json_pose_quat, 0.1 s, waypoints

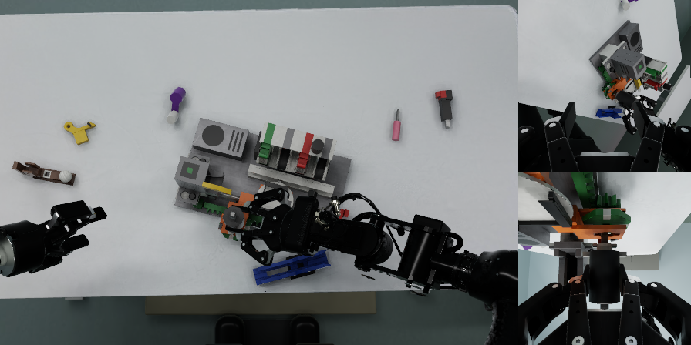R 339 68 109, 24 83 -50, -96 27 0, 37. L 315 299 212, 31 -60 -74, 52 -54 66, 70. Camera 186 27 1243, 21 0 -98, -1 -100 0
{"right": {"position": [0.339, 0.068, 0.109], "rotation": [0.399, -0.521, 0.692, 0.301], "gripper": 0.037}, "left": {"position": [0.315, 0.299, 0.212], "rotation": [0.357, 0.877, 0.318, 0.047], "gripper": 0.070}}

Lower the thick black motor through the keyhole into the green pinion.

{"right": {"position": [0.336, 0.070, 0.098], "rotation": [0.401, -0.521, 0.692, 0.300], "gripper": 0.000}, "left": {"position": [0.314, 0.298, 0.212], "rotation": [0.357, 0.878, 0.317, 0.046], "gripper": 0.071}}
